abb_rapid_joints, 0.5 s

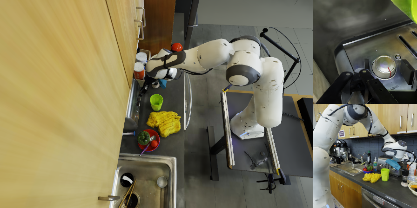R joints -11 28 -9 -110 65 145 -61, 675 -157 234, 47 34 -81, 6 91 42, 52. Camera 532 422 1226, 3 -45 -89, -100 -6 -1
MoveAbsJ [-10.5,27.9,-8.8,-110.0,64.6,144.8,-61.4], vmax, fine, tool0;
g_MoveTo 51.7;

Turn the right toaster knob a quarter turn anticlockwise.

MoveAbsJ [-10.5,27.6,-8.9,-110.4,64.4,144.8,-61.2], vmax, fine, tool0;
g_MoveTo 11.5;
